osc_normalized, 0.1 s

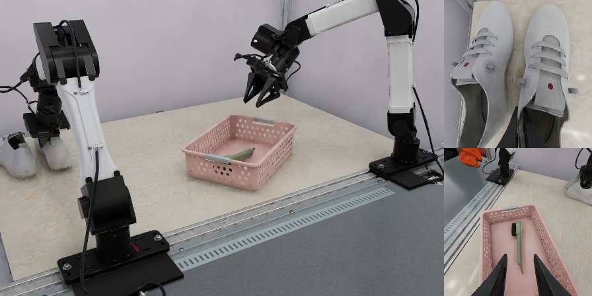R 248 -75 175, -21 78 -60, 94 32 9, 39. L 514 421 62, 45 15 -88, 12 -99 -11, 7. Camera -721 591 555, 79 -46 -40, -51 -86 0

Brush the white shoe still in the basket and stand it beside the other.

[0.000, 0.000, 0.000, 0.000, 0.000, 0.000, 0.17, -0.001, -0.003, 0.000, 0.000, 0.000, 0.000, 1.00]
